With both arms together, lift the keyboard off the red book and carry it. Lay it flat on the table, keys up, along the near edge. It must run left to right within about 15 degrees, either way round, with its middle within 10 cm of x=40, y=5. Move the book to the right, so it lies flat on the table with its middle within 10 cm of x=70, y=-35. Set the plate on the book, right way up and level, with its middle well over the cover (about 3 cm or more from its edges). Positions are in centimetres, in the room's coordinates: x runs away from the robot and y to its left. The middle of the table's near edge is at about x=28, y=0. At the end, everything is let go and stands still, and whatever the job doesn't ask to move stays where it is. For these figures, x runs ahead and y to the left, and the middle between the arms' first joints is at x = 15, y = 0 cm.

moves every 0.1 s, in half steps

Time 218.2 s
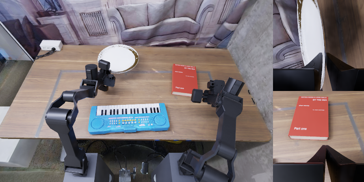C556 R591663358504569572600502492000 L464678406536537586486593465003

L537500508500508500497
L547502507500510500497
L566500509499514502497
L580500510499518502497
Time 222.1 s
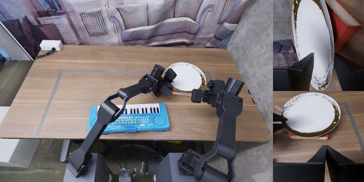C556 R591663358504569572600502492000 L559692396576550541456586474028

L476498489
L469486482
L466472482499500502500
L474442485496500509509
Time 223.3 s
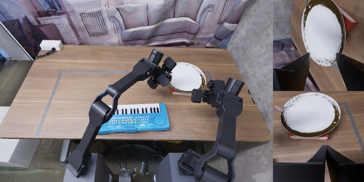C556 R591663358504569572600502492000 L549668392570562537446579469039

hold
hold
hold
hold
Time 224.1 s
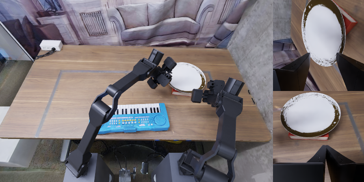C556 R591663358504569572600502492000 L549668392570562536446579469039

hold
hold
hold
hold
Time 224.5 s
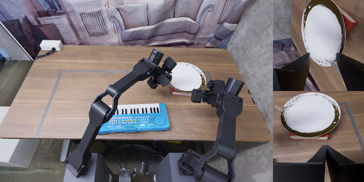C556 R591663358504569572600502492000 L549668392570562536446579469039

hold
hold
hold
hold
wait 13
done
